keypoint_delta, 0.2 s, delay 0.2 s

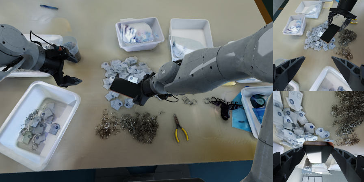R -1 695 330, -48 85 20, -38 0 -93, 72. L -226 565 355, 44 86 27, 29 15 -95, 79. Camera 799, 0 90 43, 100 0 0

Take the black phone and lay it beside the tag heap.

R500500500494500486505500514 L570534531449512451505524461
